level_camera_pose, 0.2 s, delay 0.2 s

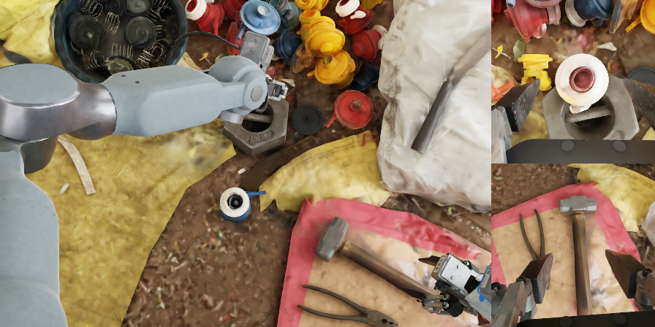R 307 1037 75, -45 85 27, 51 0 86, 60. L 27 1114 486, 14 90 41, 94 1 -34, 89. Camera 1222, 0 96 27, 100 0 0
R577759269455585527551500586060 L507779372514590541594501466089

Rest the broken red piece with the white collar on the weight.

L506766365515590541594500466089
